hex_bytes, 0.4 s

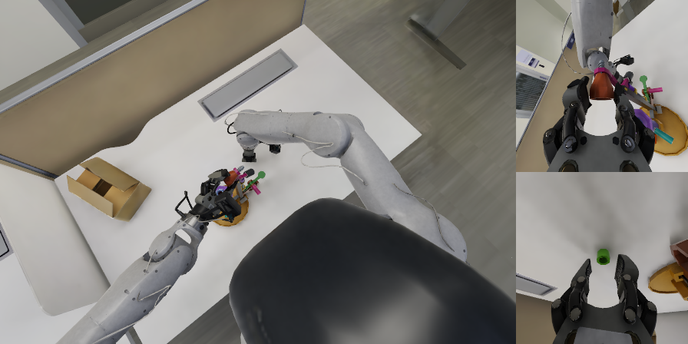R -35 978 378, -1 100 0, -2 0 -100, 44. L -86 699 200, 51 19 84, 53 71 -47, 40. Camera 1007, 0 95 30, 100 0 0

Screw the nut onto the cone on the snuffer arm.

7FD80387E7FD8037FB9FF800800800800800800DC6
